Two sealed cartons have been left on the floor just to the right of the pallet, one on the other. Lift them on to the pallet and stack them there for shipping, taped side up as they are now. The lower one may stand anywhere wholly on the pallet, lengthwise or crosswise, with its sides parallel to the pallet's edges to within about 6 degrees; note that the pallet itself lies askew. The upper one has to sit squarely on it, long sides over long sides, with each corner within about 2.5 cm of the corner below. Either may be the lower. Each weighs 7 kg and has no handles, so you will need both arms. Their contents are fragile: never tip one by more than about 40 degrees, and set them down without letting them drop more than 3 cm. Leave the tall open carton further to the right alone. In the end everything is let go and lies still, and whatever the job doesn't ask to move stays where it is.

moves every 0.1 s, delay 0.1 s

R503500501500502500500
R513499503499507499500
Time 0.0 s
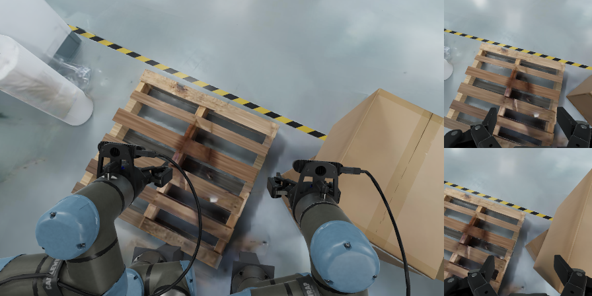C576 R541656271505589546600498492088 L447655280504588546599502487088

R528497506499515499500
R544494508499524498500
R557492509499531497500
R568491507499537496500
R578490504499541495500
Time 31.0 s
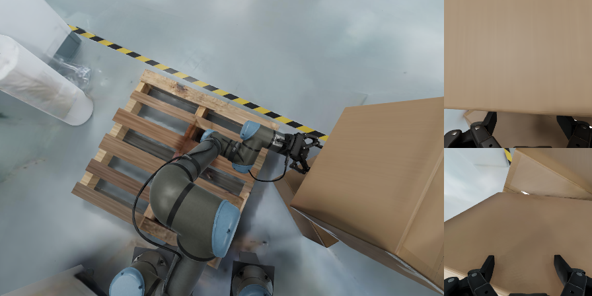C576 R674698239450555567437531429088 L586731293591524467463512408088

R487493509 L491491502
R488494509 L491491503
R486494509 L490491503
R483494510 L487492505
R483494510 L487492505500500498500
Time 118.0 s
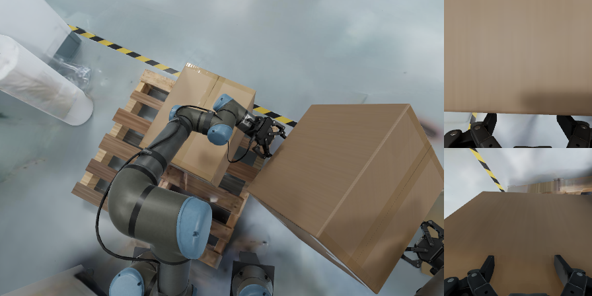C576 R634717238440547565432514428088 L551737304576542451444505417088

R492490510 L494491504
R494492508 L496492503
R494492508 L496492503
R493492509 L495491503501499500500
R491490510 L493491504
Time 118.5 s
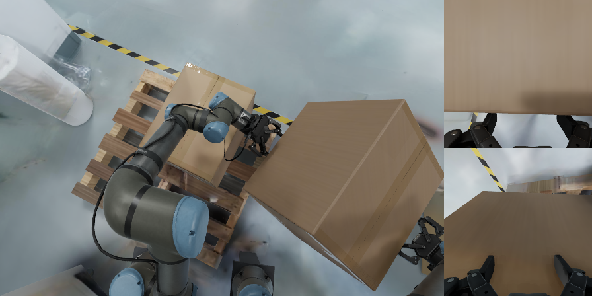C576 R632716241440547564433514427088 L548736306577542452445505417088

R492490510500499500500 L493491503
R492490510 L494492503
R492490510 L494491503500499499500
R491490510 L494491504
R491490510 L494491504
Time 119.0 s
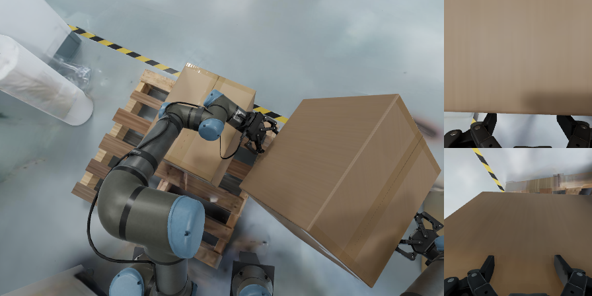C576 R628714244439548563434513426088 L543734308577542453446505416088

R492490510501499500500 L494491504
R492490510 L494490504
R492490510 L493490504500499499500
R491490510 L493491504
R493492508 L496492502
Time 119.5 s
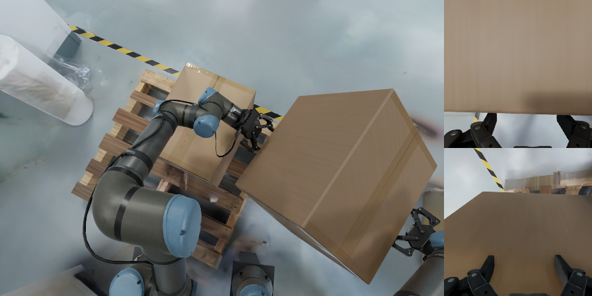C576 R625712247438548562435513425088 L539732310578542454447505415088

R493492508 L496493502
R493491508501499500500 L496492503
R491490510 L493491504501499500500
R491490510 L493491504
R492490510 L493491503
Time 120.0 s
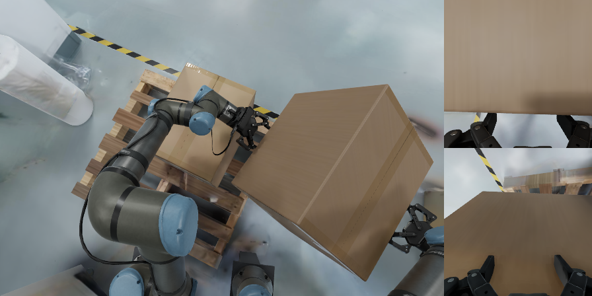C576 R622710249438548562436513425088 L536731312579542454448505415088

R492490510 L494491504
R492490510501499500500 L494491504500499499500
R491490510 L493491504
R491490510 L493492503
R491490509 L494491504
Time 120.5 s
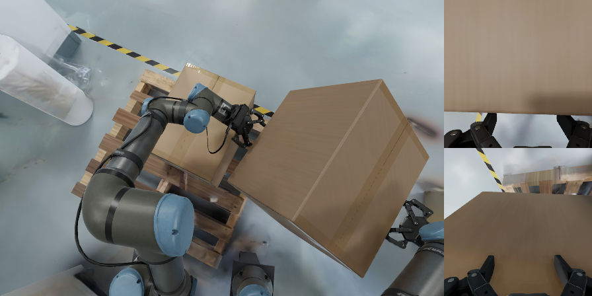C576 R618708253437548561437513424088 L531729314579542456449505414088

R491490510 L494491504
R491490510502500500500 L493491503500499500500
R493491508 L495493502
R494491508 L495493502
R493491508501499500500 L495493503
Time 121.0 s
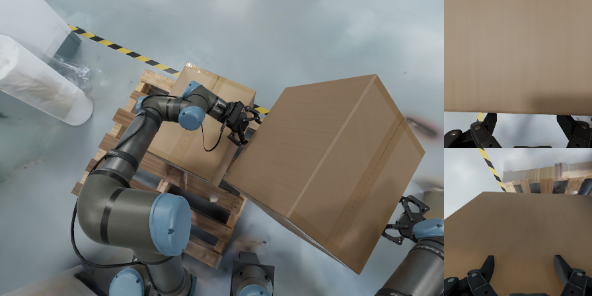C576 R615706255437548561437514424088 L527727316580542457450505413088

R491490510 L493492504
R491490510 L493492503500499499500
R491490510 L494491503
R491490509 L494491503
R491490509501499500500 L494491504
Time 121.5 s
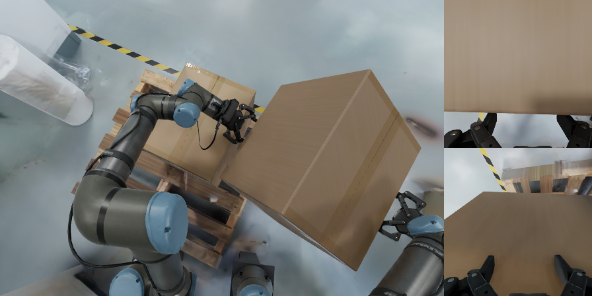C576 R612704258436548560438514423088 L523725318580542457451505413088

R491490509 L493491503500499500500
R491490510 L493491504
R491490509 L494491503
R491490510 L494492503
R491490509 L493493503
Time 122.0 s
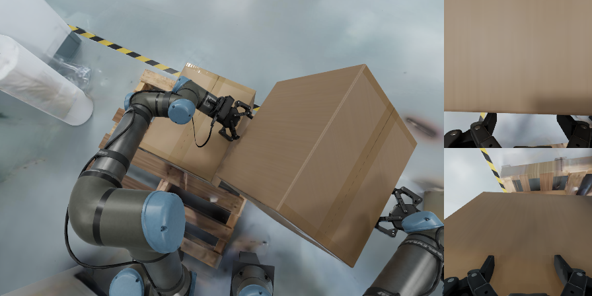C576 R608702261435548559439514422088 L519723320581542458452505412088

R493490508501499501500 L495493502
R493490508 L495493502500499500500
R493490508 L495493502
R491491509 L493492503
R491490509 L493492503
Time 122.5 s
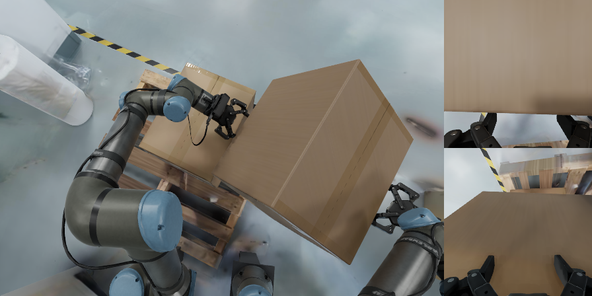C576 R605701263434548558440513421088 L516721322581542459453505412088

R491490510502500500500 L493491504
R491490510 L494492503
R490490509502499500500 L493492503500499500500
R490490509 L493493502
R490489509 L493492503
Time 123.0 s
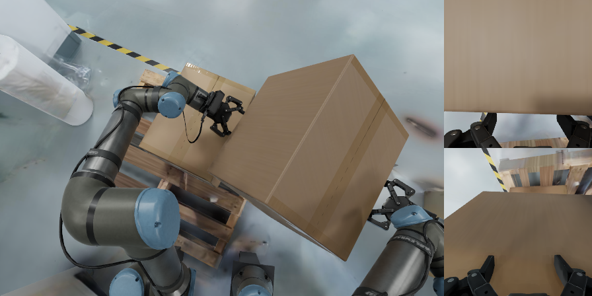C576 R602699266434548558440513421088 L511720324581542460454505412088

R491490509 L494492503
R491489510 L494491503
R491490510501499500500 L493492503500499499500
R492490508 L495494502
R492490507 L495494501
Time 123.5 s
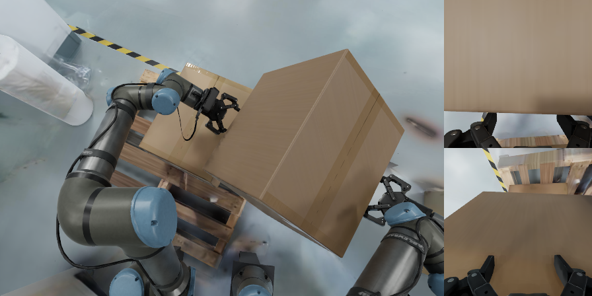C576 R598697269433548557441513420088 L507718326582542461455505411088

R492490507 L496492502
R491490509 L493491503
R490490509 L493492503
R490490509 L493493503
R490489509502499500500 L493493503500499500500
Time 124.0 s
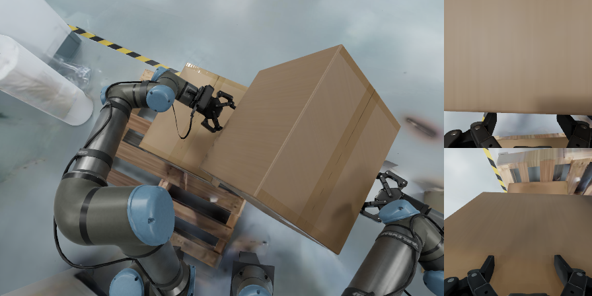C576 R595695271433548557442513420088 L503716328582541461455505411088

R490489509 L493493503
R490489509 L493494502
R491489509 L494492503
R490489509 L493492503
R490489508 L493493503
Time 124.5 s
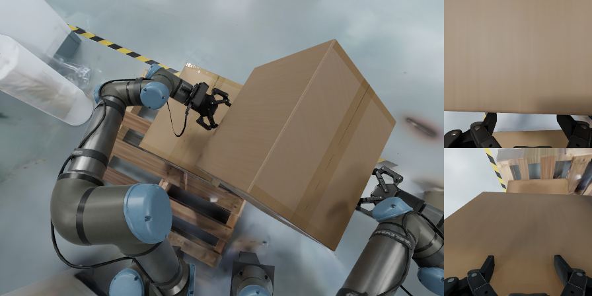C576 R591693274433548556442514419088 L499714330583542462456506410088

R490489509 L493494502
R493490507 L496496501
R492490507501499500500 L495496501
R491490507 L495495502499499500500
R489489509 L493494503
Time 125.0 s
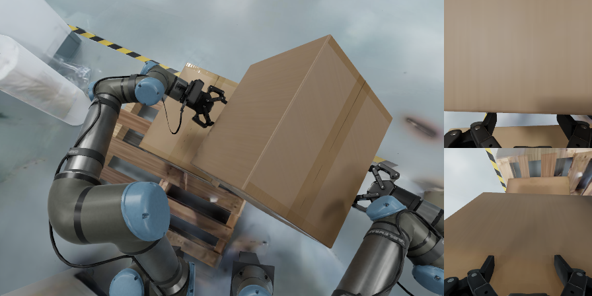C576 R588692276432548556443514419088 L496712331583542462456506410088

R490489509 L493494503
R490490508 L493493502
R489490508502499501500 L493493502
R489489508 L493494502
R489488508 L494494503
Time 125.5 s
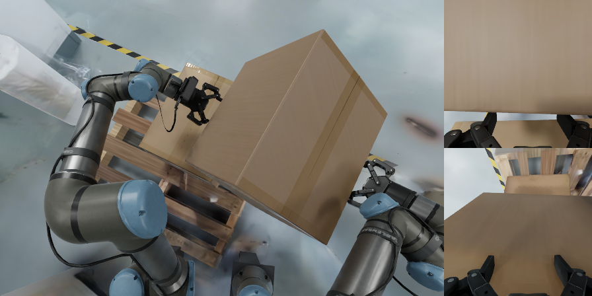C576 R584690279432548555444513418088 L491710333583542463457505410088

R490488508 L494495503
R490489508 L493495502
R489489509 L493495502500499500500
R489489509 L493495502
R491490507502499500500 L496495502
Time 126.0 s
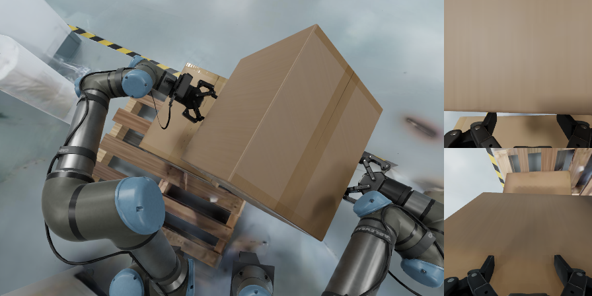C576 R581688282432548555444513418088 L487709335583542464458505409088

R491490506 L496493502
R491489507 L495494502
R489488508 L493494502
R489489508 L492495502
R489489507 L493495502
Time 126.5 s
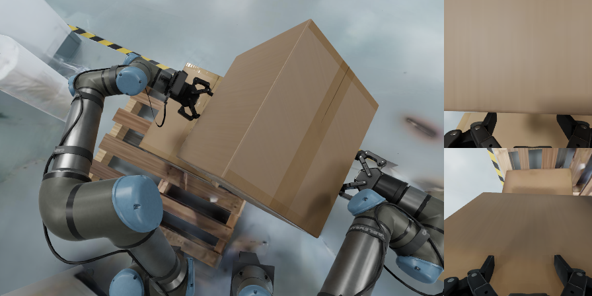C576 R577686284431548554445514418088 L483707337583542465459506409088

R489489508 L493495502
R489489508502499501500 L493495502499500500500
R489489508 L493495502
R489488508 L493495502
R489488508 L493494503
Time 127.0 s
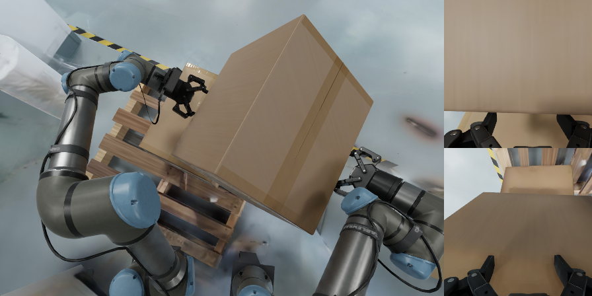C576 R573685286431548554445514417088 L479705339583542465459505409088

R488489507 L493495502499499499500
R488489507 L493495502
R491489506 L496496501
R491489506502499501500 L496494502
R490490506 L495495502
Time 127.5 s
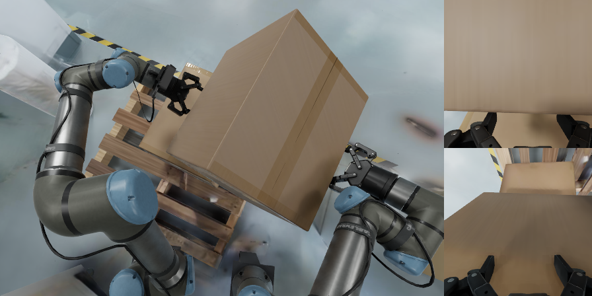C576 R570683289431548554445514417088 L475704340584542466460506409088

R488488508 L493495503
R488488508 L493495502
R489489507502499500500 L493495502
R488489507 L493495502
R488489507 L493495502
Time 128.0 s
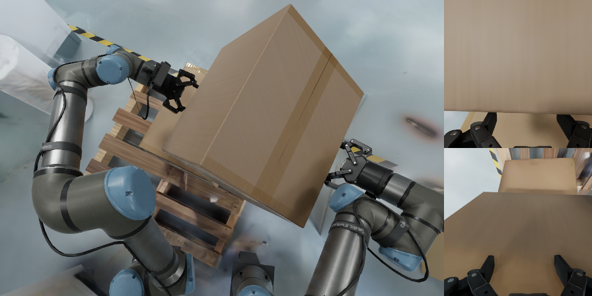C576 R566681291430548553446514417088 L471702343584542466460506408088

R488489507 L493495502
R489490506 L493495501499500500500
R489489506501499500500 L493495502
R488489506 L493495502
R488489507 L493494503
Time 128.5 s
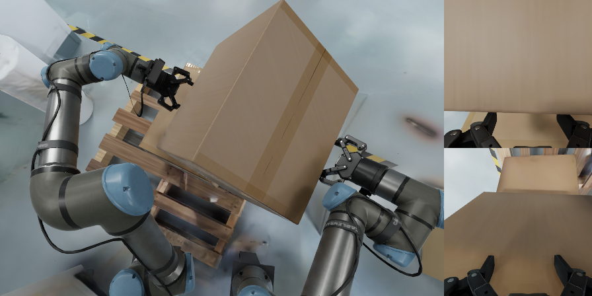C576 R562680293430548553446514417088 L467700344584542466460505408088

R491490506 L495495501
R491491505502499501500 L495496500
R490491505 L495496500499500500500
R488490506 L493495502
R488489507 L493495503
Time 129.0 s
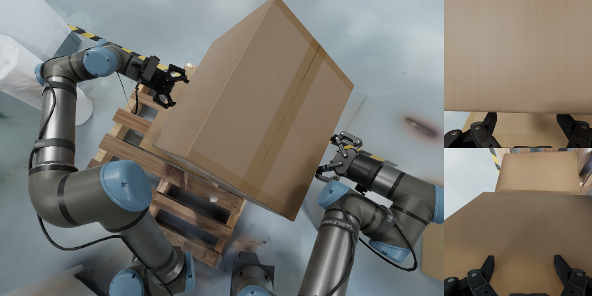C576 R559678296430548553447514416088 L463699346584542466461505408088

R488489506502499500500 L493495502
R488489506 L493495502
R488490506 L493495502499499500500
R488490506 L493495502
R488490506501498500500 L493495502
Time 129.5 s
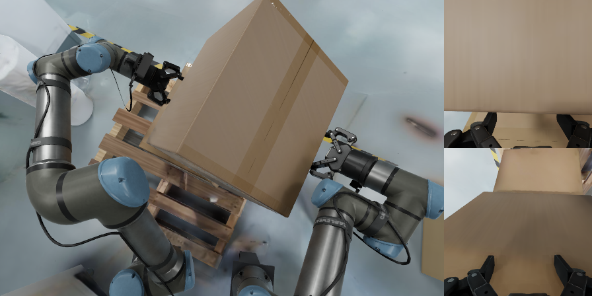C576 R554677298430548553447514416088 L459698348585542467462505408088

R488490505 L493494502
R488489506 L493495503
R488489506 L493495502
R490490505 L496496501
R490491504 L496496500
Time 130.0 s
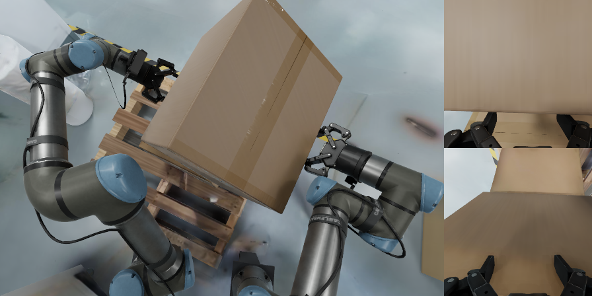C576 R550675300429548551448513416088 L454696350585542468462505408088

R489491505 L495496501
R487491506 L493495501
R487490506 L493496502
R488491505 L493496501
R488490506 L493496501499500499500
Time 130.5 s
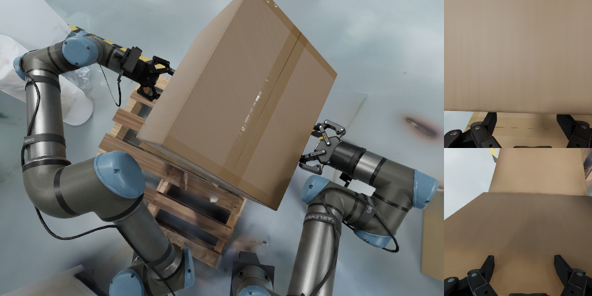C576 R547675303429548551448513416088 L450695352585542468462505408088

R488490506502498501500 L493495501
R488490506 L493495501
R488490506 L493495502
R487490506 L492496502
R487491506 L493496502
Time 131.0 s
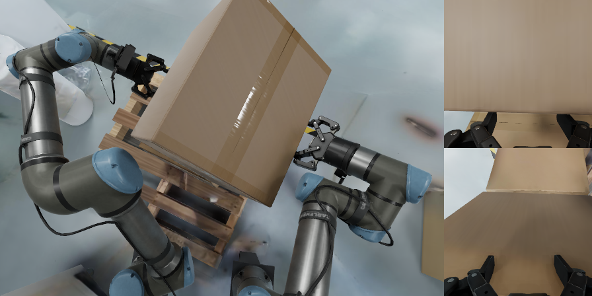C576 R542673305428548551449513415088 L446694354585542468463506407088

R488492506 L493496502499500500500
R490493504 L495496501
R490493504 L495497500
R489494504 L495497501
R488493505 L493498502
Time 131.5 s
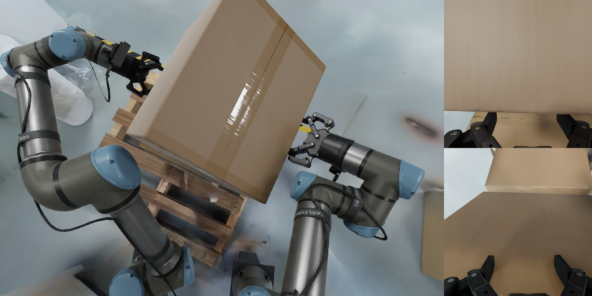C576 R539672307428548551449514415088 L442693355585542469463505407088

R488494506502498500500 L493498502
R488494506 L492498502499499500500
R487494506 L492497502
R487493506 L493497502
R487494505 L493497502
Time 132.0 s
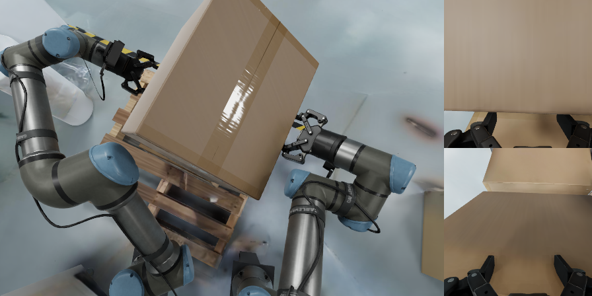C576 R534672309428548550450514415088 L437693357585543470464506407088

R488494505 L493498501
R488494505 L493498501
R489494505 L495497501
R493497503 L498501500
R496500501 L502504498
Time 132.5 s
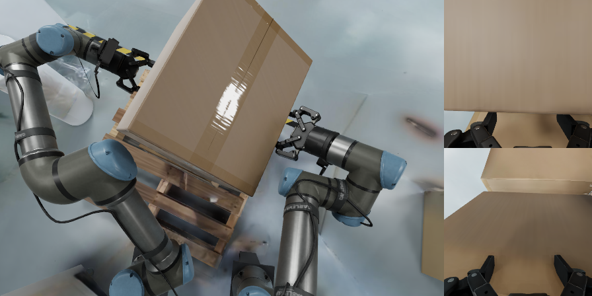C576 R530672312428548550450514415088 L433693359585543470464506407088

R498502500 L503506497
R498502500 L503506497
R498501500 L503504497
R498500499 L502504497
R498499499 L502503497
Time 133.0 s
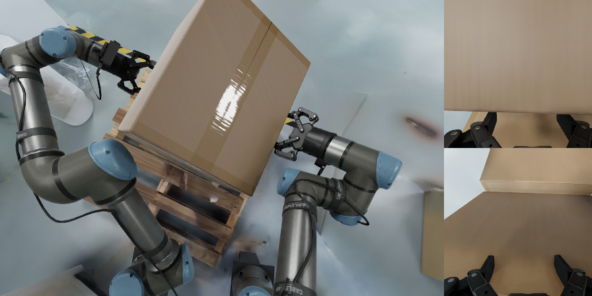C576 R530675312428548550450514415088 L432696359585542470464505407088

R498499499 L502503498
R498498500 L502503498
R498498500 L502502498
R498497501 L503502498
R497498500 L503502498
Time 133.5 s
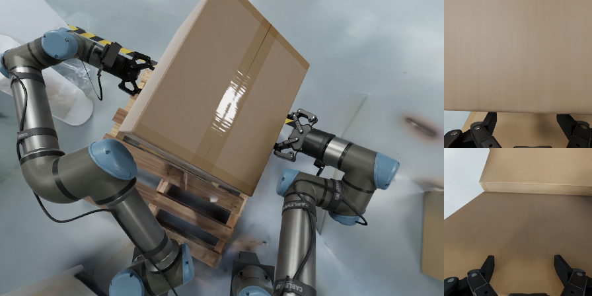C576 R530678312428548550450514415088 L432698359585542470464505407088

R497497500 L503502498
R497497500501499500500 L503502498
R498498500 L503502497
R498499500 L502502498
R498499500 L502502498
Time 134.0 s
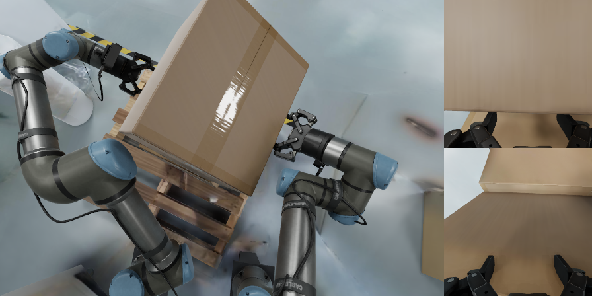C576 R530678312428548550450514414088 L432699359585542470464505407088

R498500500 L502501498
R499501500 L503502497
R499502499 L503502497
R499503499 L502503497
R499503499 L502502497
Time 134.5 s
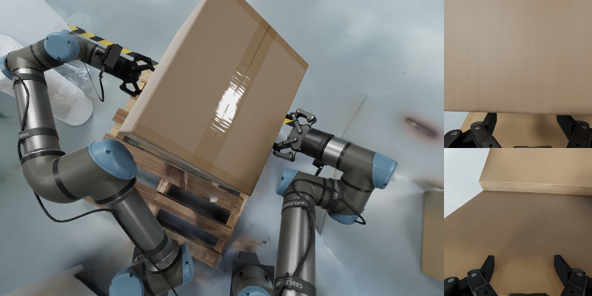C576 R530679312427547550451515414088 L432700359586542470465505407088

L501502498
L501500498
R499501500
R499501501 L501500498
R500500500 L500500500
R500500500
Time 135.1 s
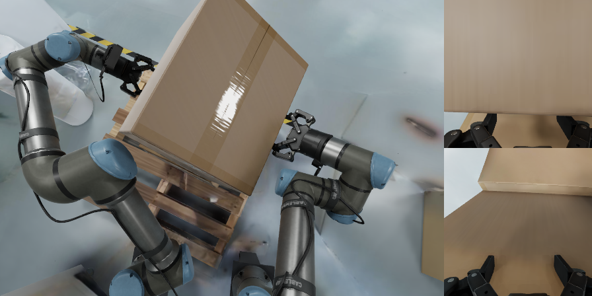C576 R529679312427547550451515414088 L433701359586542470464505407088

L500501500
L500504499
L500505499
L499505499
L499504498
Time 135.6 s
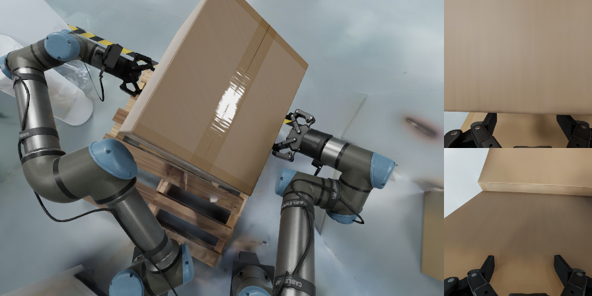C576 R529679312427547550451515414088 L432701359585542470464506407088

L499503498
L500503498
L500502498
L500502498
L500502498
L500502498
L500502498
L500502498
L498506499500500501500
L496509500501500502500
L494513502501500503500
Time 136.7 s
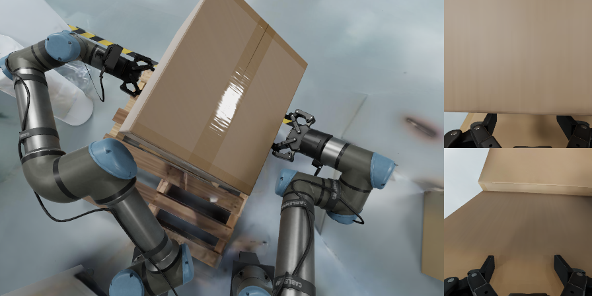C576 R529679312427547550451515414088 L432702360585543470465506407088

L494512503500500504500
L494513504500500504500
L494516504500500503500
L495517503501500503500
L494517502
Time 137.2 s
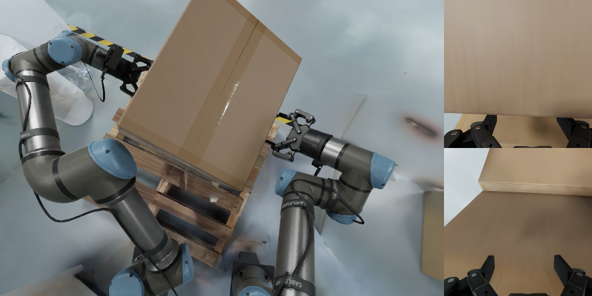C576 R529679312427547550451515414088 L429707362583548471464506407087

L494517502500500503500
L494514501500500503500
L493516502501500503500
L494516501501500502500
L495515501501500502500
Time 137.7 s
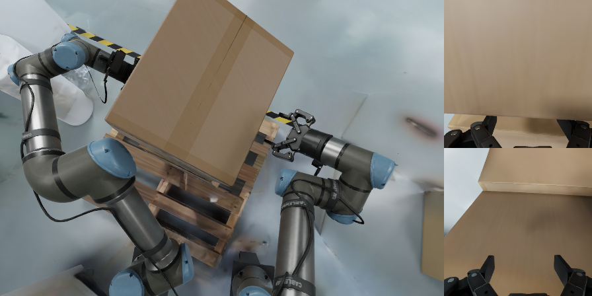C576 R529679312427547550451515414088 L426714363581552473465506407088

L495517501500500503500
L496518501
L497518500500501503500
L498519500
L498518500501500503500
